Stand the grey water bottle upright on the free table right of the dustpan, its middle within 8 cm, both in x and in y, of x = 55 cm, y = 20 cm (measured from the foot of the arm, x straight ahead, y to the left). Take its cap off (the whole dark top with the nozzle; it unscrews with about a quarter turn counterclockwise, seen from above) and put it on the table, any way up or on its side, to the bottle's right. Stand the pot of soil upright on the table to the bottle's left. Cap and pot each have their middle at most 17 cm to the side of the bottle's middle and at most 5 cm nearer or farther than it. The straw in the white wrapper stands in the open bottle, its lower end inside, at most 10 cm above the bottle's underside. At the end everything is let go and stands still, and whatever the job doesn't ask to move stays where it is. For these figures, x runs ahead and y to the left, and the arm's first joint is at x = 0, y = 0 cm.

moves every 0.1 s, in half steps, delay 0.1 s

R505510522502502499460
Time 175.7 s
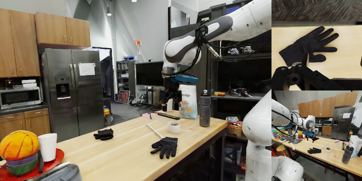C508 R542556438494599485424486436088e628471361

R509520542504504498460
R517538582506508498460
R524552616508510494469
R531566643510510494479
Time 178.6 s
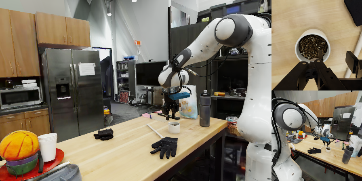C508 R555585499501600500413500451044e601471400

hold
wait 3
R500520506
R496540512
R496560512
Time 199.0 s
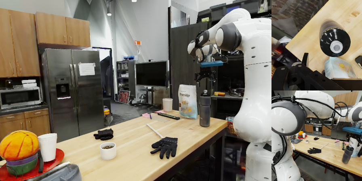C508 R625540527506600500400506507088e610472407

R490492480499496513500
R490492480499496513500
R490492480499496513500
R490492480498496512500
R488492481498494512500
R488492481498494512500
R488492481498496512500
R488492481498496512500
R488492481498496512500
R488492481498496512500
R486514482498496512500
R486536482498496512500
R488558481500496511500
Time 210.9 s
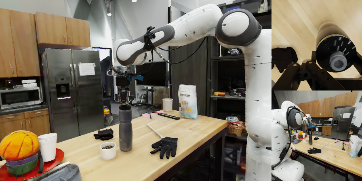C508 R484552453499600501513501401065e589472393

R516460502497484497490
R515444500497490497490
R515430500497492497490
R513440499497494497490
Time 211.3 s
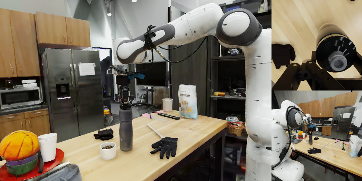C508 R485549454499600501520501402065e590472393

R510456498497494497490
R508472499497496497490
R508480499497496497490
R508482499497496497490
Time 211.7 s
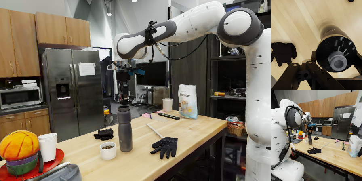C508 R485546454499600502520502402065e590471393

R508482499497496497490
R508482499497496497490
R508482499497496497490
R506484500
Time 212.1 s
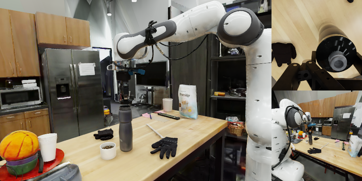C508 R486545454500600501521501402065e590471393

R502488499
R499494498
hold
hold
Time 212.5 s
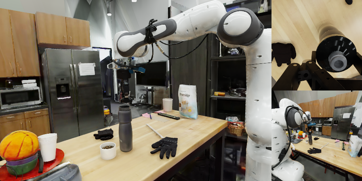C508 R486543454500600501522501402065e590471393

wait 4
R518500516
R537498532498504501490
R573502561498506501490
R600506580498510501490
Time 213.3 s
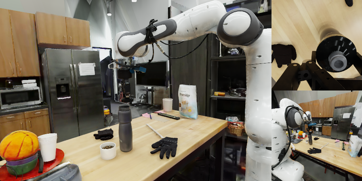C508 R490543458501600500521500402065e591471393

R608550577500510500490
R602592564501510502490
R568642533502508504490
R536674509503506503490
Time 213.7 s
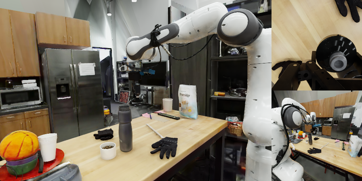C508 R504552471502600498516498401065e593471395

R517690493503506503490
R506696489504504505490
R504692494506506504490
R503688497506506504490
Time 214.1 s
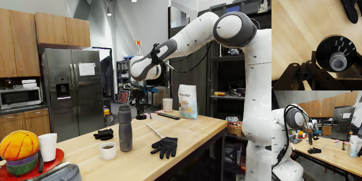C508 R505580470501600497515497401065e590473399

R502660499505506502490
R503636501507506501490
R502596504507506501490
R502568506509504501490
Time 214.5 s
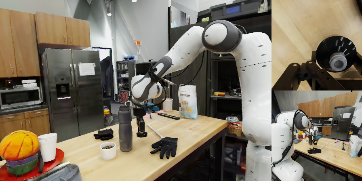C508 R505602469501600496513496401065e585476405

R502546506509502501490
R504536505511502500490
R506526504511502500490
R506518504511502500490
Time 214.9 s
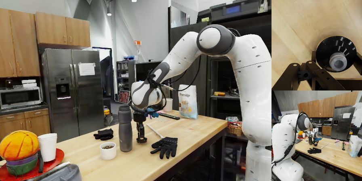C508 R505607469501600496513496401065e582478408

R506512504509502501490
R506508504509502501490
R506506504509502501490
R505506502509502501490
R505506502509502501490
R505506502509502501490
R505506502509502501490
R505506502509502501490
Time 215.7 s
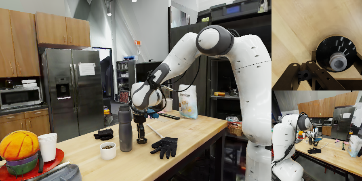C508 R505608470500600496512496401065e582479408

R507506501509500501490
R507506501506500500490
R507504501
R506504500
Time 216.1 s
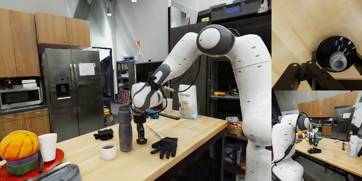C508 R505608470500600499512499401065e582478407

R506504500
R507504501
R507500501502500499520
R506496500502500499520
R506492500502500499520
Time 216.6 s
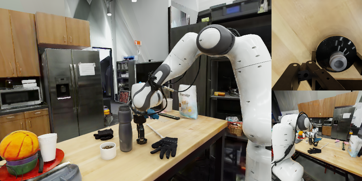C508 R505608470500600499512499401071e582478407

R506488500500500500513
R504460498
R504434498
R504398500500502500500
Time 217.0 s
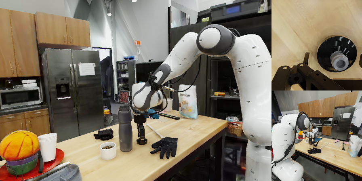C508 R505607471499600500512501401085e583477406

R509372501
R515370531496520495466
R523380560493536494466
R526420589491552493468
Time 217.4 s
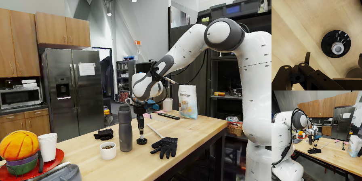C508 R506590475500600502505502400072e587475403

R527456606489560494479
R523488612489564494489
R514506613486566493500
R509514611486568493500
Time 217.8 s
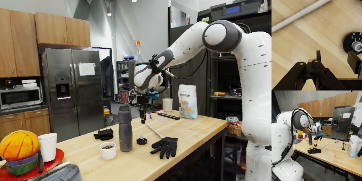C508 R513584491503600502474502403050e587477407

R505516611485568495500
R502516610485568495500
R502516610486566497500
R501516608486566497500
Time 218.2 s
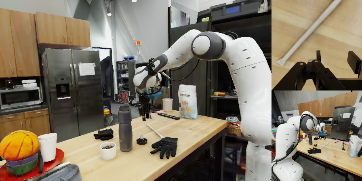C508 R517586508505600498443501418050e581484417

R501518606486566497500
R500520604486568497500
R498524605486568497500
R496526601486564497500
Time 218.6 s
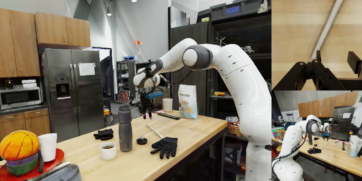C508 R520589523506600494419501442050e577494428

R497526597488560498500
R491522577488548498500
R488518559489538500500
R484510535490522502500
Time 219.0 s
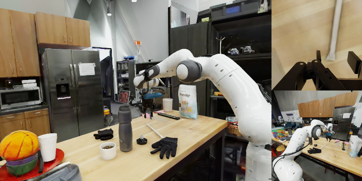C508 R522592536506599491406503466050e574506437

R483504516491512504500
R484500502491506504500
R487496495491504504500
R488496492491502504500
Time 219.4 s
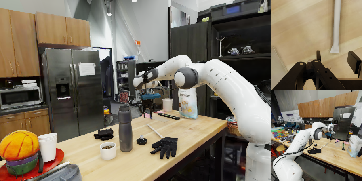C508 R521593539506599491405503470050e573512440

R492496490491502504500
R491498489491500504500
R493498488491500504500
R493500488491500504500
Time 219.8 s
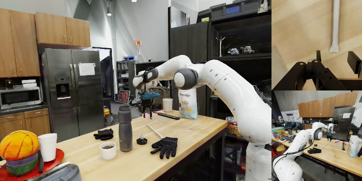C508 R521593540506599491404503471050e573512440

R493500488491500504500
R493500488491500504500
R493500488491500504500
R493500488491500504500
R494500492491500504500
R497500497495500504500
hold
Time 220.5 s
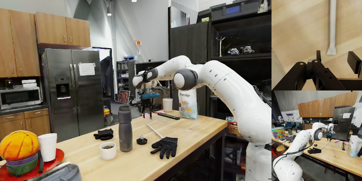C508 R520593538505599487404501471050e573513441

hold
hold
hold
hold
R501520493498496501500
